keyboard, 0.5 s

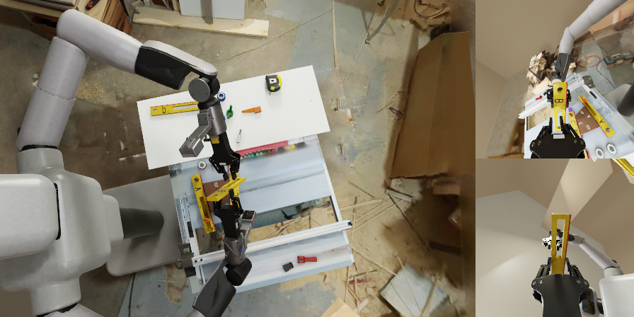R -38 874 64, -16 -45 88, -90 43 5, 36. L -25 863 115, 23 58 -78, -90 44 6, 18. Camera 1135, 0 98 19, 100 0 0

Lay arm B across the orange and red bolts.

R> x36 L> d2 f3 s5 x1
